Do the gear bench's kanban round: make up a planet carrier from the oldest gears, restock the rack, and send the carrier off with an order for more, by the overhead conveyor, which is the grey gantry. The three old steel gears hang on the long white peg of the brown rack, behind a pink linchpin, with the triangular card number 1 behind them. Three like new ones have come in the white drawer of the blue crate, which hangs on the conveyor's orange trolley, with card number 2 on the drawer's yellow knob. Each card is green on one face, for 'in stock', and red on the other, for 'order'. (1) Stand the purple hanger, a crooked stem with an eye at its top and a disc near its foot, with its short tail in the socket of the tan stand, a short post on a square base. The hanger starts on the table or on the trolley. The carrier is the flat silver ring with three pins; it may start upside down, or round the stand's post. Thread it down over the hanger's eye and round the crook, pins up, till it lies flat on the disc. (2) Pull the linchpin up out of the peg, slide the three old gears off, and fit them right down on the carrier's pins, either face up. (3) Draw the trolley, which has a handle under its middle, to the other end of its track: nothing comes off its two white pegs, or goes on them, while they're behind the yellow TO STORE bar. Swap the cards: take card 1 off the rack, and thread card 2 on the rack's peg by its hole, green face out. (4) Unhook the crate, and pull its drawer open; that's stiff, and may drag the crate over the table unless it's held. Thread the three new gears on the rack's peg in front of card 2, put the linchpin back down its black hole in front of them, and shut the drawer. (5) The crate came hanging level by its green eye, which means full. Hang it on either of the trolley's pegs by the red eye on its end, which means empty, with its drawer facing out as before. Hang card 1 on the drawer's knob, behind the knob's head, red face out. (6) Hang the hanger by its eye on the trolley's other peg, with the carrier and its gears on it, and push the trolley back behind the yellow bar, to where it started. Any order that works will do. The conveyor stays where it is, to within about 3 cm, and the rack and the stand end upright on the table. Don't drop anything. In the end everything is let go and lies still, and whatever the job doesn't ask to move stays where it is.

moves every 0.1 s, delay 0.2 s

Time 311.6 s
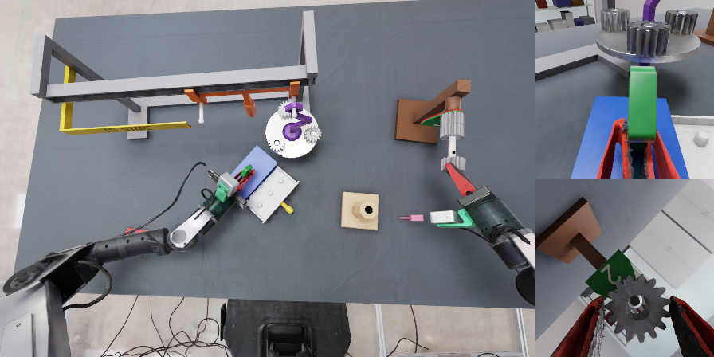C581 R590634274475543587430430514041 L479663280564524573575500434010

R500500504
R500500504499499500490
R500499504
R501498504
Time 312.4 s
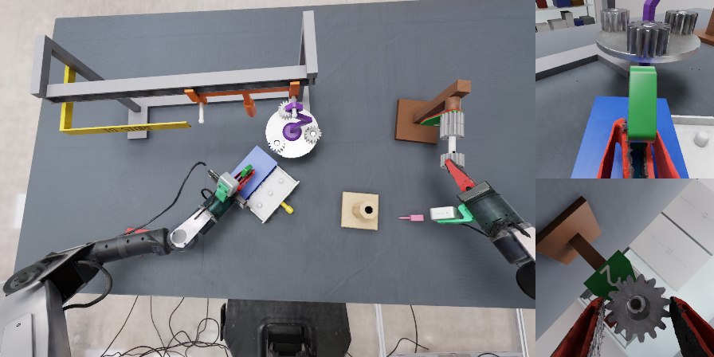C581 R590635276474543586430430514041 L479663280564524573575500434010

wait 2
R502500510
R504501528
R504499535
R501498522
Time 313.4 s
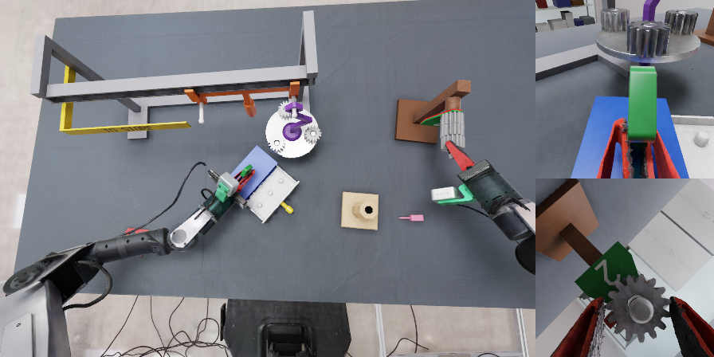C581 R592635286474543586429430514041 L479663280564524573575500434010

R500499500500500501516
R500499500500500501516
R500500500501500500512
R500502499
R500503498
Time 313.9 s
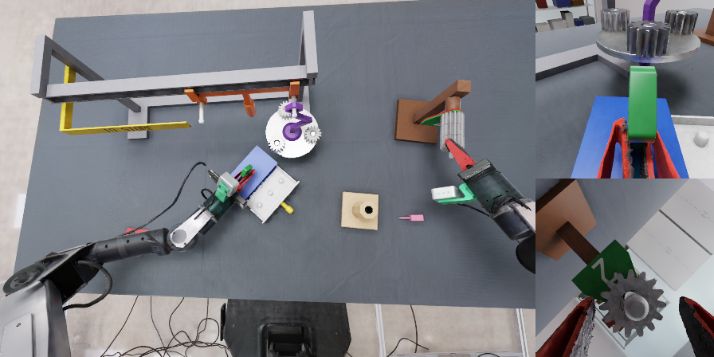C581 R591634287474542587429430512055 L479663280564524573575500434010

R500503498
R500503499
R500502499
hold
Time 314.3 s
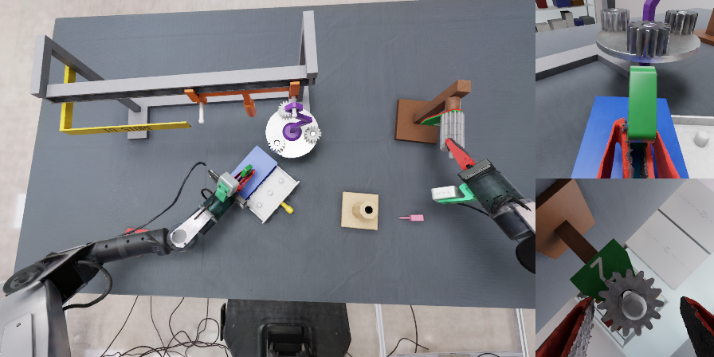C581 R591634286474542587430430513055 L479663280564524573575500434010

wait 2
R499502498498501501500
R496507491493503503500
R492513482488505505500
R487516474484506506500
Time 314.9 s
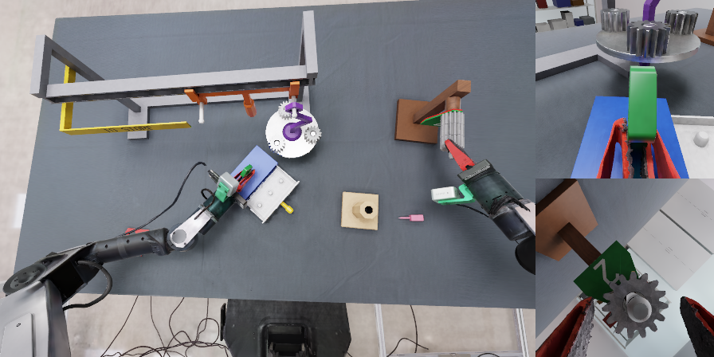C581 R591636285475546585431430518055 L479663280564524573575500434010

R486518470482505505500
R486516471484503503500
R490509480490502502500
R495503491496501501500
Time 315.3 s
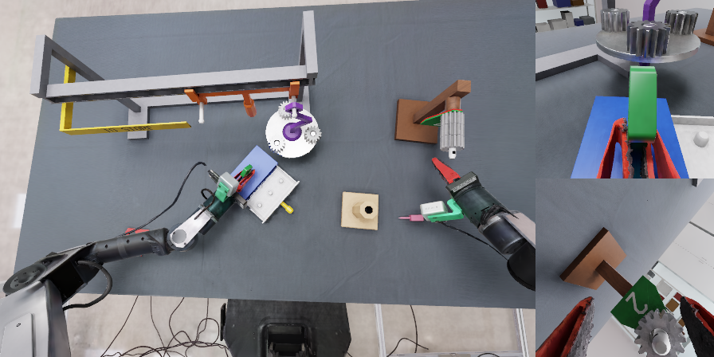C581 R587644274477563575438432539055 L479663280564524573575500434010

R498500498
hold
hold
hold
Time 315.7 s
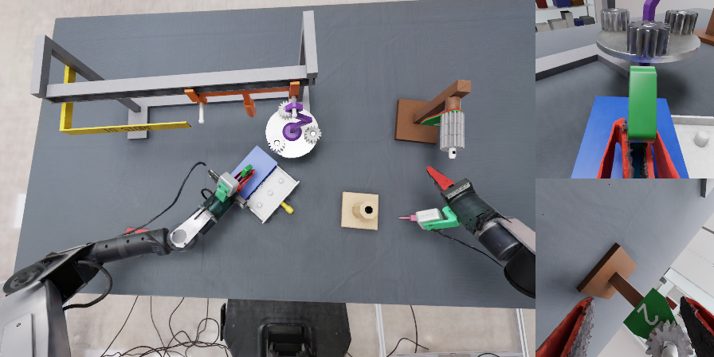C581 R585644272478565573439432541055 L479663280564524573575500434010

R500501499
R503505498497501500500
R508511497493503500500
R512517496490505501500
R516520495489507501500
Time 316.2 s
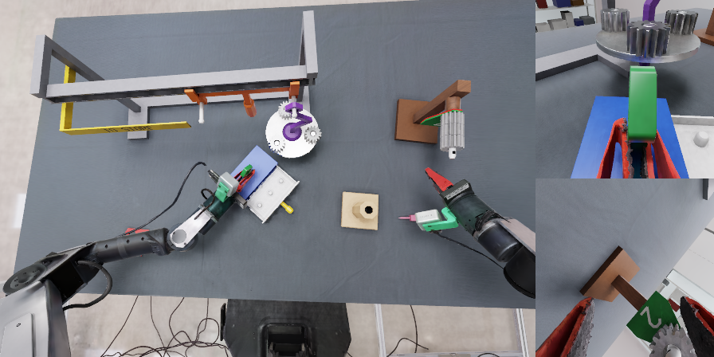C581 R586647270478569569441434546055 L479663280564524573575500434010

R517523493487508502500
R517525490484508503500
R517526488483509503500
R517524487482511504500
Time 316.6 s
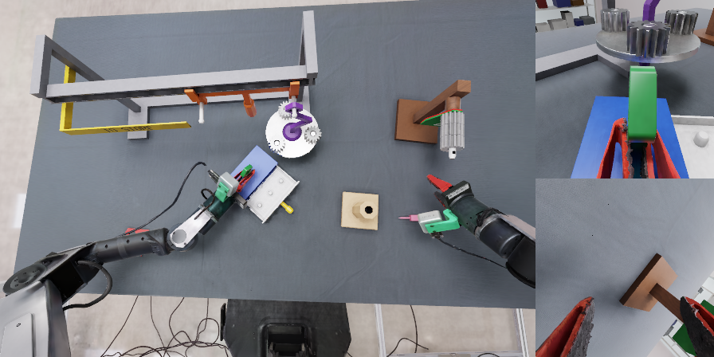C581 R592657266482581556449444565055 L479663280564524573575500434010

R514522485481511505500
R512519485482511506500
R509516485482511507500
R507513484482512508500
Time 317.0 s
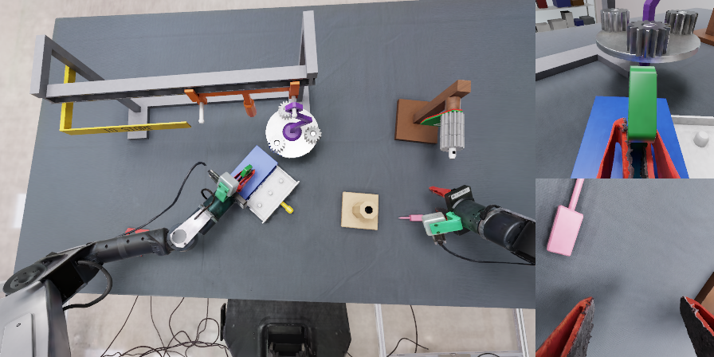C581 R597666258482592535464461585055 L479663280564524573575500434010

R504510486483512509500
R502507487485511509500
R500504490486511509500
R498501492487510509500
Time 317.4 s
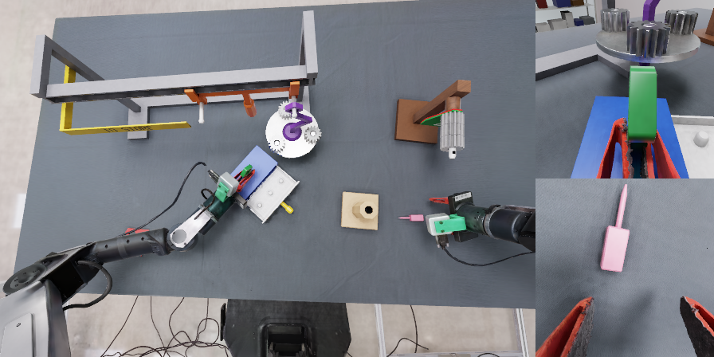C581 R598671250473595514483481597055 L479663280564524573575500434010

R497499495489509508500
R497497497492508507500
R497497499494506506500
R498497500495505504500
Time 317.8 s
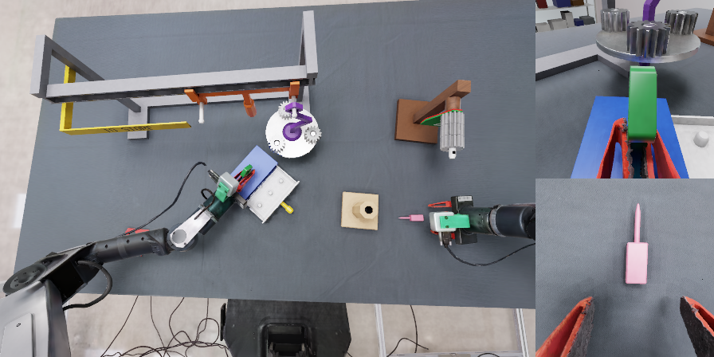C581 R596671247463593503498496600055 L479663280564524573575500434010

R499498502497503502500
R500499502
R501499502
R501499502
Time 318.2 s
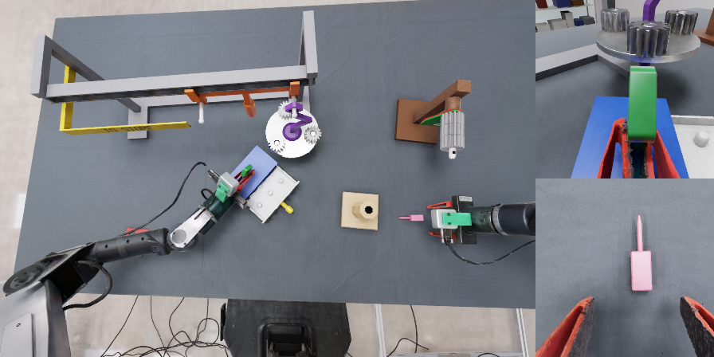C581 R595670246459591500502501600055 L479663280564524573575500434010

R501499502
R501499502
R501499502
hold
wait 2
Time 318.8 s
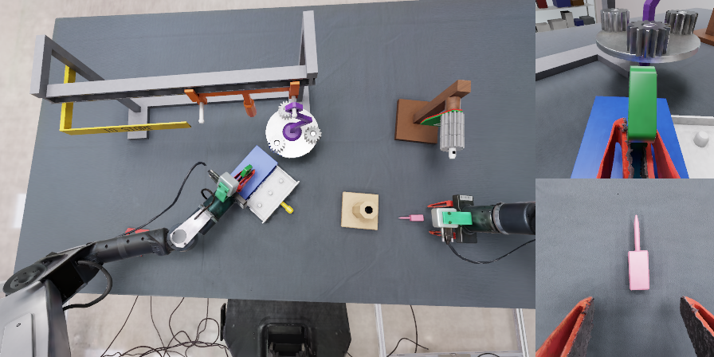C581 R596670247459591500503501600055 L479663280564524573575500434010

hold
R497508500500499500500
R491522502499496500500
R488527500499495499500
R489518498499497500500
R493508497
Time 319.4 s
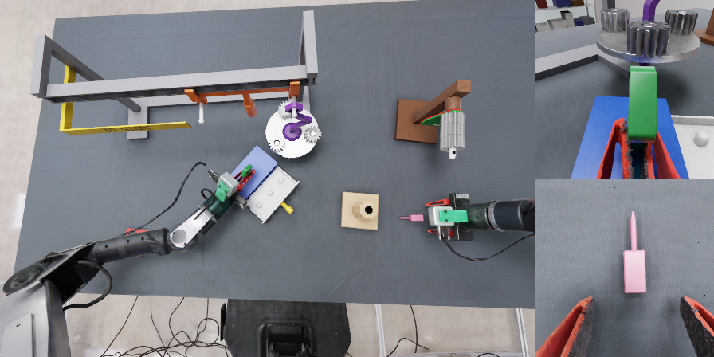C581 R594675248460592498499501600055 L479663280564524573575500434010

R499503498
R501502498
R500502498
R500502498
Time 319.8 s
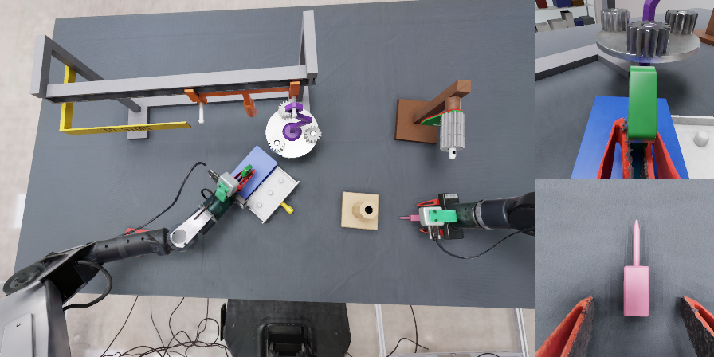C581 R593677248460591497498502600055 L479663280564524573575500434010

R500501499
hold
hold
R500500500500500500460
R500500500500500500460
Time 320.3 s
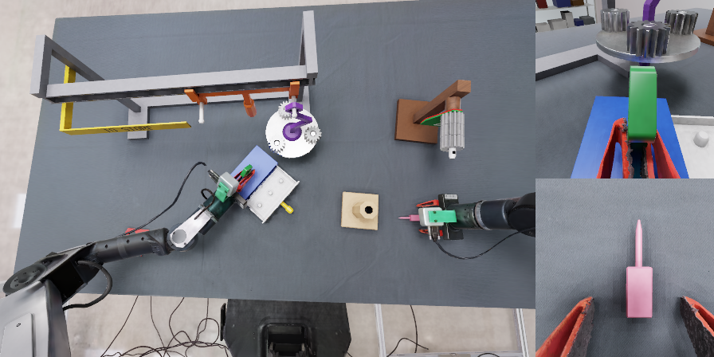C581 R592677247460591497498502600055 L479663280564524573575500434010

R500500500500500500460
R500500500500500500476
R500500500500500500485
R500500500500500500485
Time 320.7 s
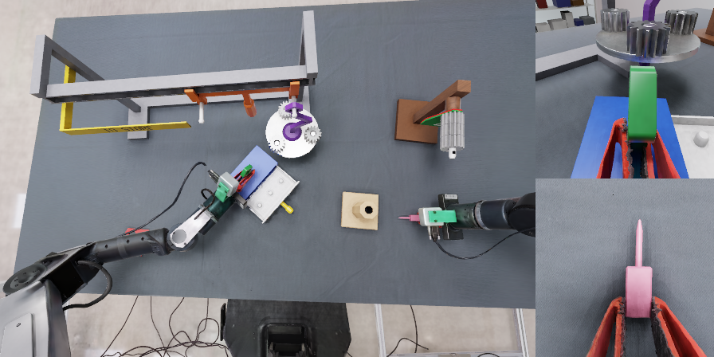C581 R592677247460591497498502600015 L479663280564524573575500434010

R501500500500500500485
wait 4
R500497500
R500494500
R500492500
R501490501
R500473501
R500457502
R502466504
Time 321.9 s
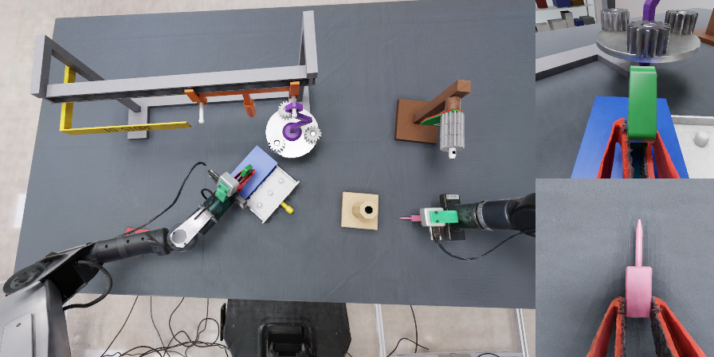C581 R592674246460591496498503600015 L479663280564524573575500434010

R504483506
R502495503
R499497501
R499497500
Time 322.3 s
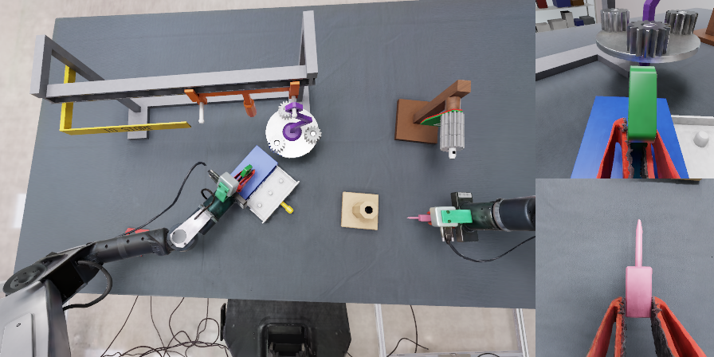C581 R593666247460591497498502600015 L479663280564524573575500434010

R499498500
hold
hold
R501499501501498499490
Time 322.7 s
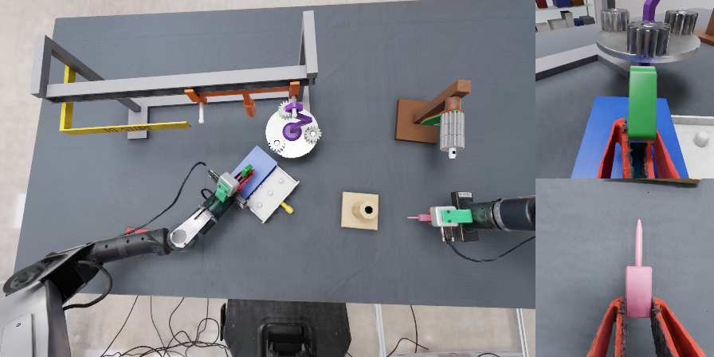C581 R593665247460591498498502600015 L479663280564524573575501434010

R502496503504494497490
R502492507510488494490
R503487512515482491490
R504482517518478488490
R505476523522476485490
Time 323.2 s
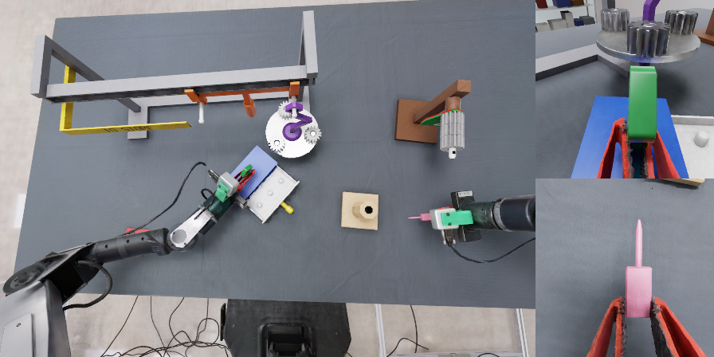C581 R593663249467594502483492598015 L479663280564524573575500434010

R503469528525475484490
R502461531527475483490
R500454533529476481490
R498448533530478481490
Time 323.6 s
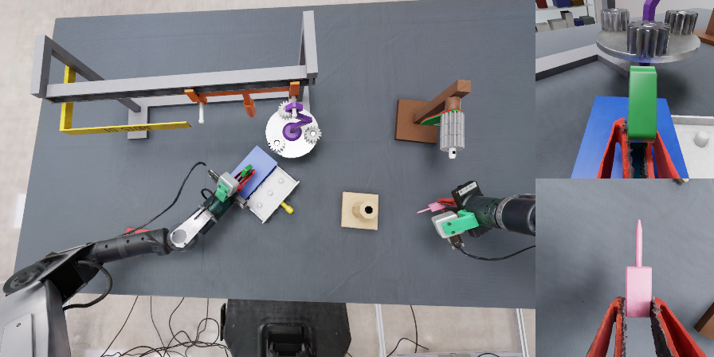C581 R595652259485596524446471579015 L479663280564524573575500434010

R494445531529480482490
R494444527528483483490
R492445522526486485490
R492452515522489488490
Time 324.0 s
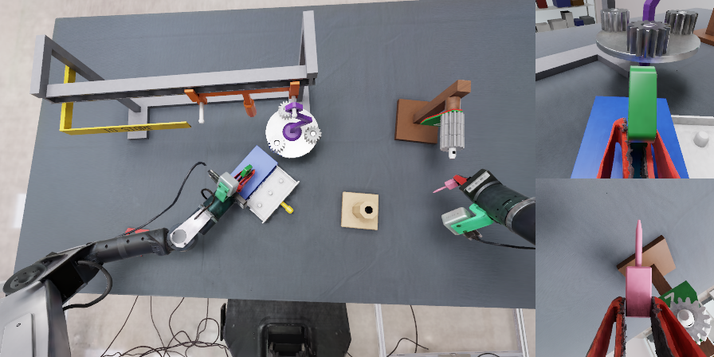C581 R594632271497581558419464546015 L479663280564524573575501434010

R493462510516492491490
R496476506510495495490
R498488503505498498490
R500496501
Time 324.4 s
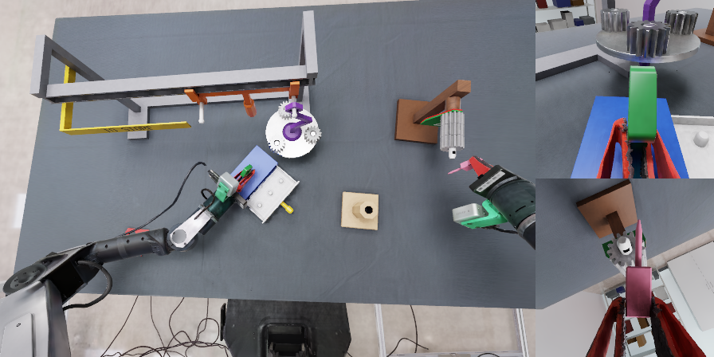C581 R591618275499567574410467529015 L479663280564524573575501434010

R500498501
R500499502
hold
hold
hold
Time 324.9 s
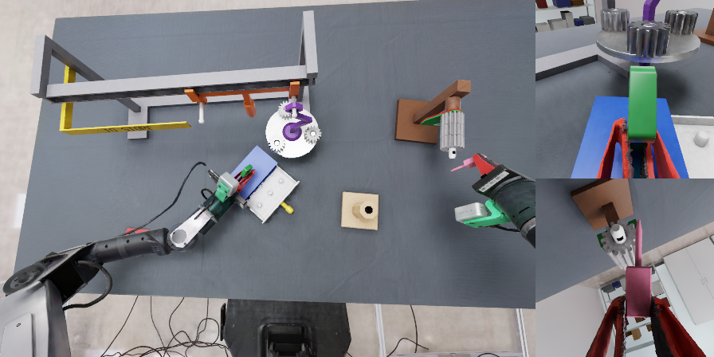C581 R591617275499566575410467528015 L479663280564524573575501434010

hold
R500500502502498497490
R501499507506493491490
R501500510510489485490
R500503511512486481490
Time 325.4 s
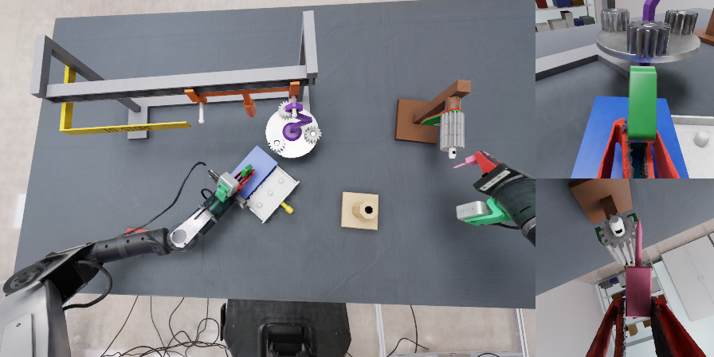C581 R592615277500561579407472522015 L479663280564524573575501434010

R498506508512486479490
R498507504509488482490
R497509500505492488490
R500507499501497495490
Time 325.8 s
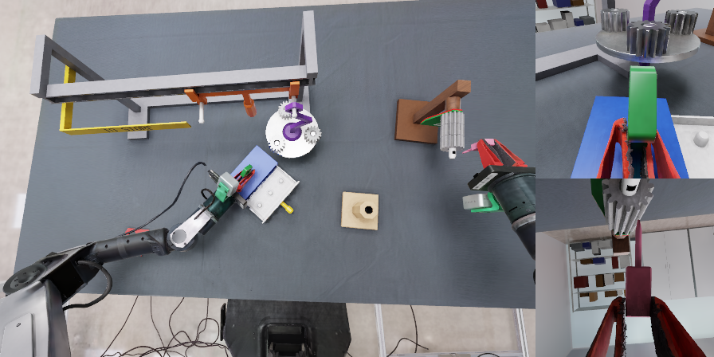C581 R591613282499545589400498500015 L479663280564524573575501434010

R500506498
R501504499
R500503499
R500503500
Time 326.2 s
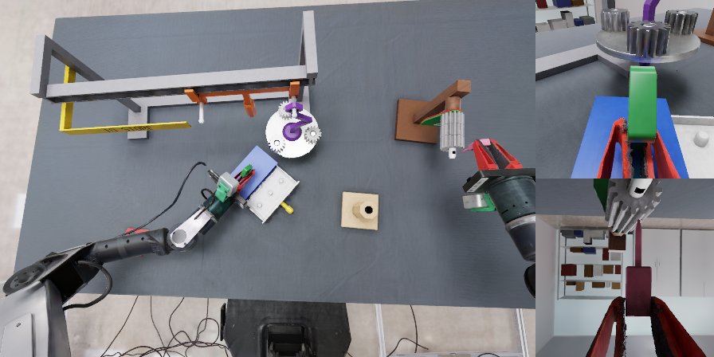C581 R591614282498544590400502497015 L479663280564524573575501434010

R500503500
R501502500
R500502499
hold
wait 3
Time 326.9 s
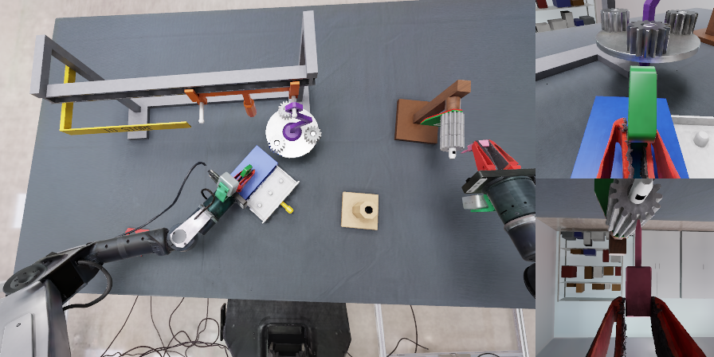C581 R591615282498544590400502497015 L479663280564524573575501434010

R500503501501500501490
R500510503502500503490
R501514503502500503490
R500512500
R499506499
R498501500
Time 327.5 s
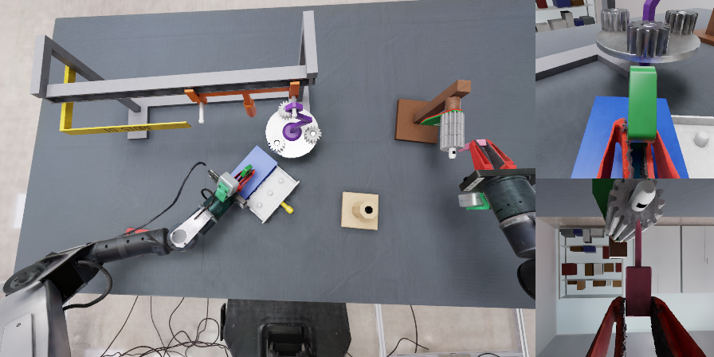C581 R592618282497542591400500497015 L479663280564524573575501434010

hold
hold
hold
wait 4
R500501500
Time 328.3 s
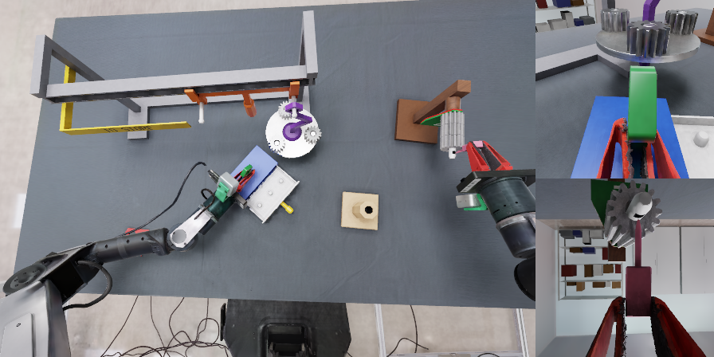C581 R591618282497542591400500497015 L479663280564524573575501434010

R500502500
R500503500
R501503500
R501503500
R500504500499500500490
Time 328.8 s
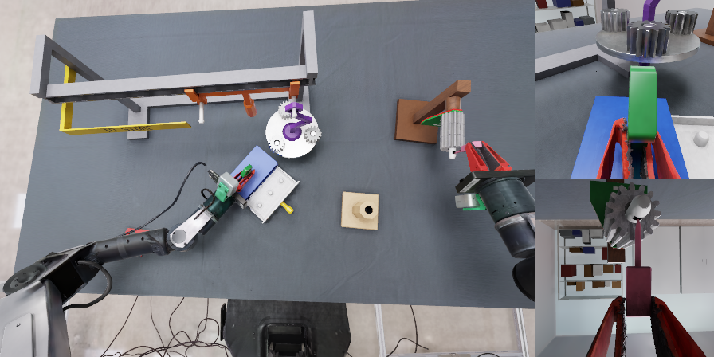C581 R591619282497542591400500497015 L479663280564524573575501434010

R500504500
R500504500
R500504500
R500504500
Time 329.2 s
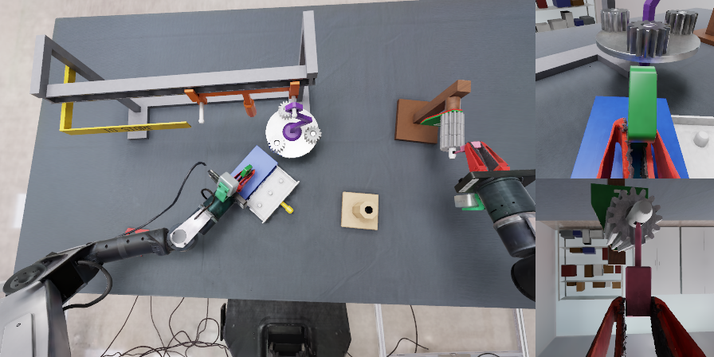C581 R591620282497542591400500497015 L479663280564524573575501434010

R500504499
R500504499
R500505499
R500505499498500500490
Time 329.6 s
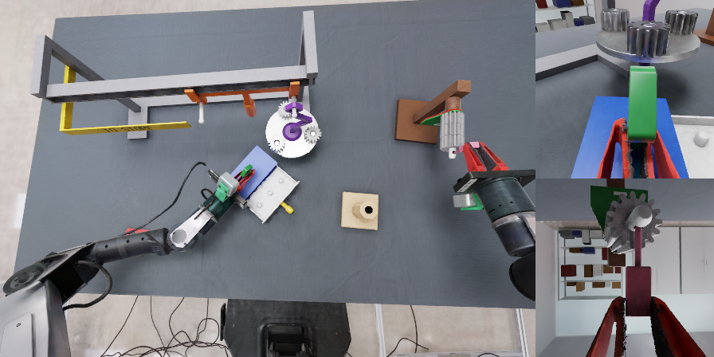C581 R591620283497542591400500497015 L479663280564524573575501434010

R500505499
R500505499
R500506499
R501506499
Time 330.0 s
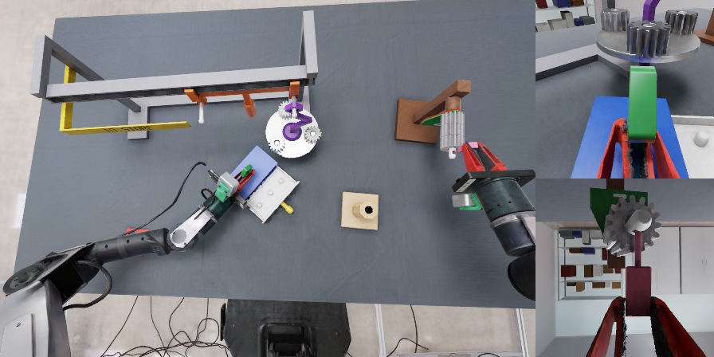C581 R591621283497542591400500497015 L479663280564524573575501434010

R500506499
R500505499
R500505499
R500505498
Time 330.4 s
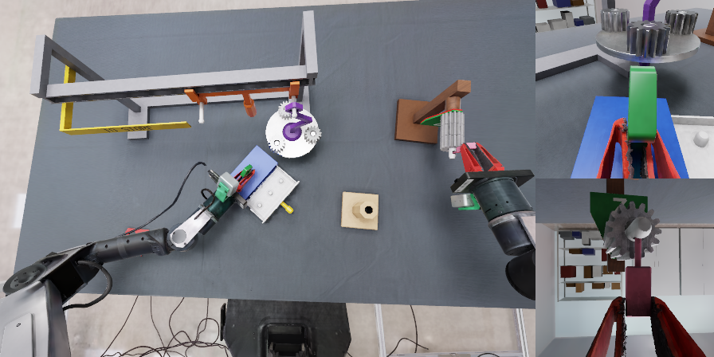C581 R591622283497543590400500496015 L479663280564524573575501434010

R500505498
R500506499498500500490
R500506499
R500506498
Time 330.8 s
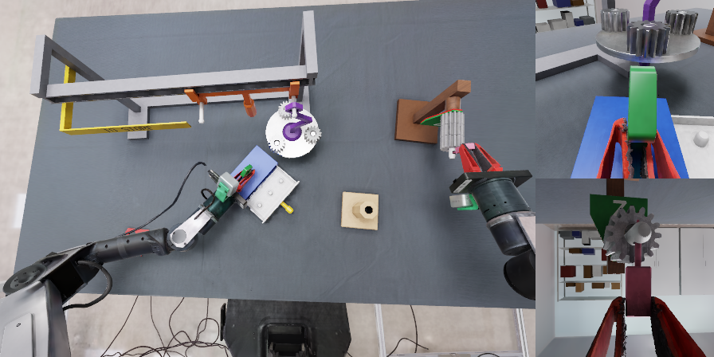C581 R591623283497543590400500496015 L479663280564524573575501434010

R500506498
R500506498
R500506498
R500506498
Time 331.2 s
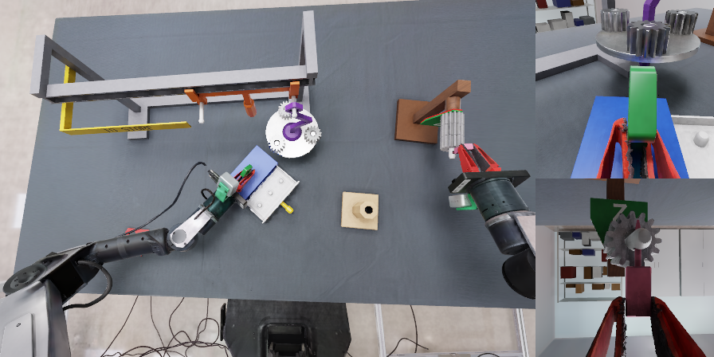C581 R591624283497543590400500496015 L479663280564524573575501434010

R500507498
R500507498498501501490
R500506498
R500506498
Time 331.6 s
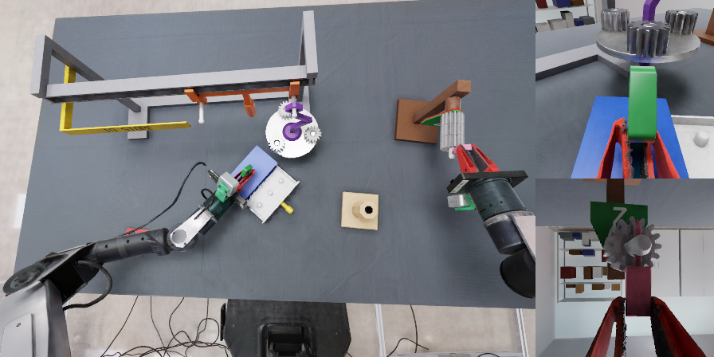C581 R591625283497543590400500497015 L479663280564524573575501434010

R500506498
R500507498
R500507498498500500490
R500506498
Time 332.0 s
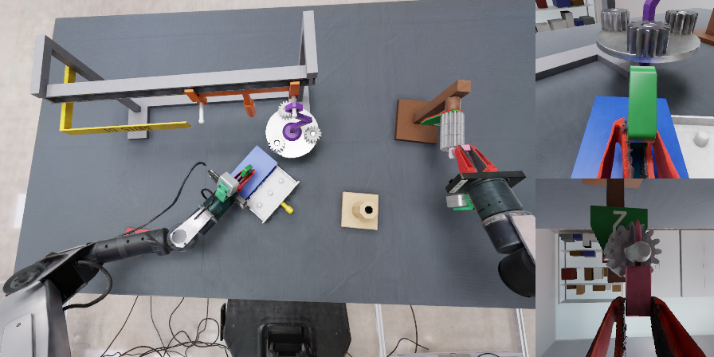C581 R591626283497543590400500497015 L479663280564524573575501434010

R500505498
R500504498
R500504498
R500504498
R500504498
R500504498
R500504498
R500500500500500500490
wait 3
R500500500500500500528
R500500500500500500528
R500498501501500500521
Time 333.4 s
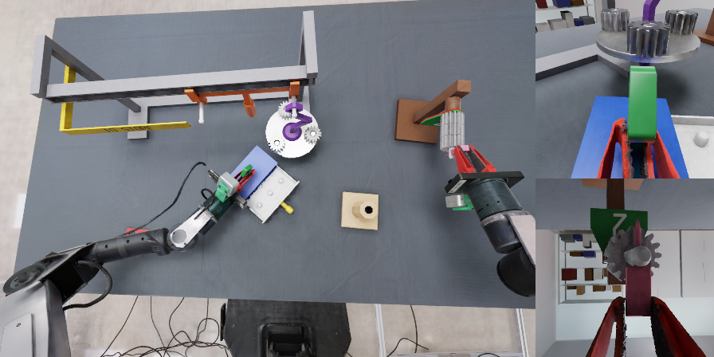C581 R591627282497544590400499497020 L479663280564524573575501434010

R500495502
R500495502
R500496502
R500497501
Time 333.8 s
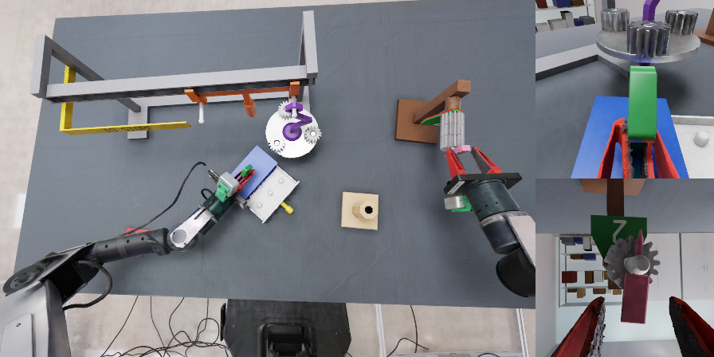C581 R591628282497545589400499497041 L479663280564524573575501434010

hold
hold
hold
hold
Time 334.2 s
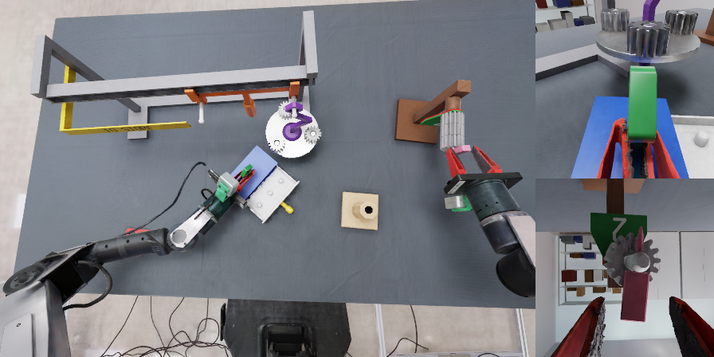C581 R591627282497544590400499497041 L479663280564524573575501434010

R500498501500501502500
R500494500498504507500
R500489498497507514500
R499482497496510520500
R501478495495513524500
R500474493495515527500
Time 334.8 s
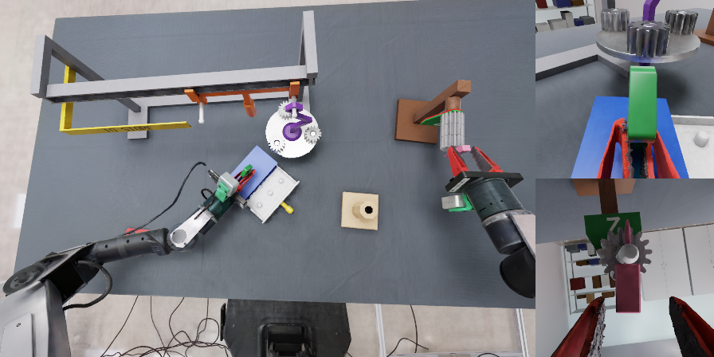C581 R590625282496548588402481506041 L479663280564524573575501434010

R499473490495516528500
R497473488494516527500
R497475487494515525500
R496476487495514523500
